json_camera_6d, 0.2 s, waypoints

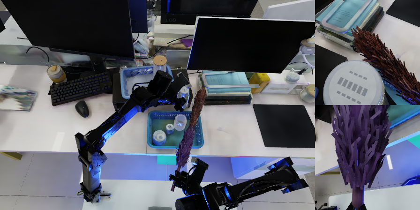R 78 266 731, -39 -22 89, 74 49 45, 3. L 107 -39 824, 69 -1 72, 48 75 -45, 53. Camera 953, 2 -52 -85
{"right": {"position": [0.078, 0.266, 0.731], "rotation": [0.540, -0.841, 0.030, 0.743, 0.493, 0.452], "gripper": 0.003}, "left": {"position": [0.107, -0.039, 0.824], "rotation": [0.535, -0.664, -0.523, 0.485, 0.748, -0.454], "gripper": 0.053}}

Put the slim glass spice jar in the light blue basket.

{"right": {"position": [0.084, 0.272, 0.764], "rotation": [0.535, -0.842, 0.070, 0.740, 0.507, 0.442], "gripper": 0.000}, "left": {"position": [0.092, -0.063, 0.839], "rotation": [0.520, -0.692, -0.500, 0.537, 0.720, -0.439], "gripper": 0.012}}
